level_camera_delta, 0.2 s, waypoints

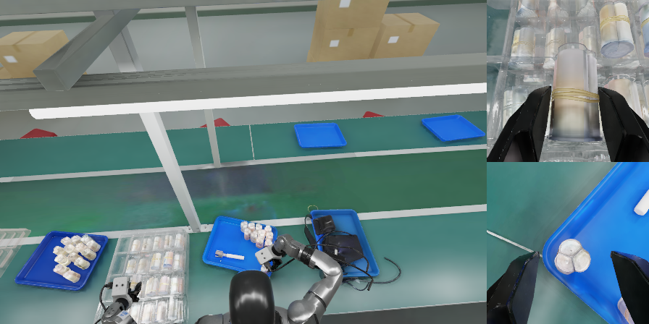R 69 1009 311, -43 87 -24, -47 1 88, 54. L -459 973 229, -5 64 76, 100 -1 7, 36. Camera 1116, -2 74 67, 100 3 0

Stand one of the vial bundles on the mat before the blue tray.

R501510500500500501493 L500510500500500500484
